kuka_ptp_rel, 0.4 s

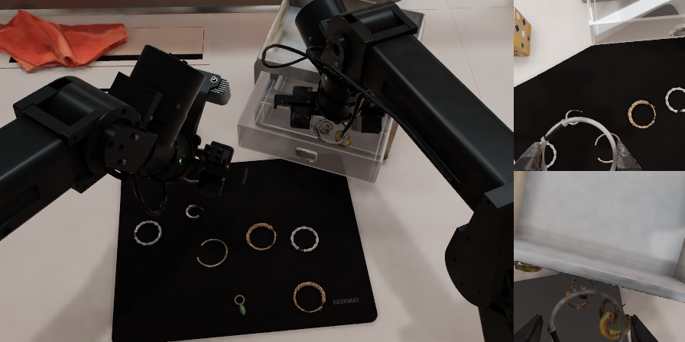R joints 23 133 129 -67 10 27, 494 -130 111, 34 -4 -94, -11 -99 0, 53. L joints -33 101 91 -47 -7 -10, 382 62 176, 49 -21 -85, -39 -92 1, 49. Camera 0 -13 713, 56 -1 -83, -2 -100 -1

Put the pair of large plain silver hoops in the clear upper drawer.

R: PTP_REL {A1 -1.14, A2 -5.03, A3 -1.35, A4 -3.55, A5 -0.31, A6 -1.12}
R: GRIP(64.4)
L: PTP_REL {A1 -2.22, A2 10.92, A3 15.28, A4 -1.97, A5 -2.12, A6 -1.85}
L: GRIP(42.9)
